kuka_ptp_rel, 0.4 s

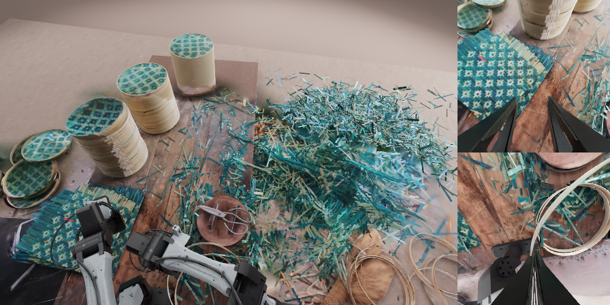R joints 74 109 102 -82 0 89, 97 119 225, 1 4 -100, -25 -97 -4, 4. L joints 32 52 50 -49 0 0, 218 367 256, 54 33 -78, 53 -85 1, 47. Camera -28 -87 1111, 56 6 -82, 11 -99 0

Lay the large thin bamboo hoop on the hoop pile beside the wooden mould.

R: PTP_REL {A1 0.38, A2 0.13, A3 0.21, A4 -0.17, A5 -0.09, A6 0.43}
R: GRIP(0.0)
L: GRIP(46.2)
